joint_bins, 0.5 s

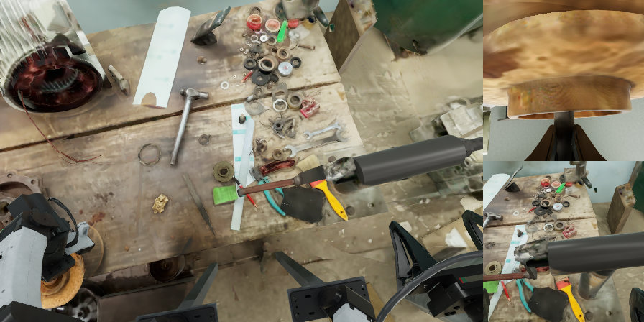R joints -43 58 102 -87 -35 -25, 189 -246 416, 83 0 -55, -2 -100 -3, 98. L joints 36 112 71 -56 -49 85, 190 492 69, -49 57 -66, -78 -63 4, 13. Camera 235 -4 757, 22 -4 -97, -16 -99 0

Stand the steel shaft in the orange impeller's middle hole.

128 128 128 128 128 128 255 136 126 113 126 122 135 0
